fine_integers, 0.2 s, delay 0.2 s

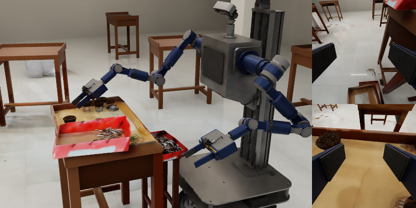R 755 -278 81, 82 19 -53, 19 -98 -6, 64. L 386 408 28, 93 2 -37, 0 -100 -4, 86. Camera 984 1616 759, -32 -88 -34, -94 34 0
75543,-27806,8063,-26215,-2149,-14374,6376,38607,40769,2779,-25701,318,-17437,8600

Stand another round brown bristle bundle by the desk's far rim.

69786,-36043,8855,-26531,-2266,-14619,6360,38607,40769,2781,-25709,327,-17425,8600
